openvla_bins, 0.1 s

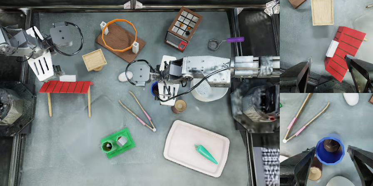R 63 -19 752, -29 20 94, 7 -97 23, 58. L -259 -94 694, 22 11 97, 39 90 -19, 65. Camera 845, 2 -21 -98

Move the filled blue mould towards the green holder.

128 128 129 127 128 127 178 128 128 128 128 128 128 255
